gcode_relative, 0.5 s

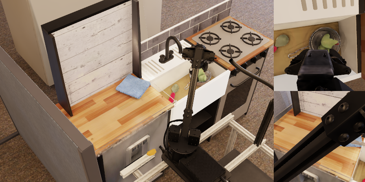R 285 -375 121, 14 -22 -97, -14 -97 20, 44. Camera -443 537 1134, 56 -44 -71, -62 -79 0

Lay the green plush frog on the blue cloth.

G91 G1 X3.2 Y-16.4 Z-2.7 A-1.0 B-0.1 C3.9 S44.6
